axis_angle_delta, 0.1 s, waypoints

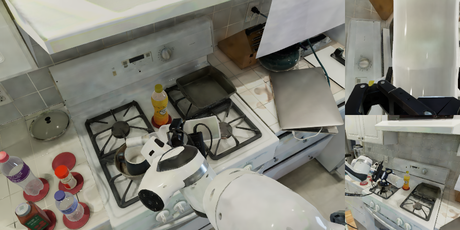R 487 125 207, 79 -43 -44, -53 -10 -84, 81. Camera -4 260 959, 60 -11 -79, -18 -98 0

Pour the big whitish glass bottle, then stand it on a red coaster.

position: 0.0 -0.3 -0.3; rotation: 0.65 0.43 0.62 0.4; gripper: 4.1
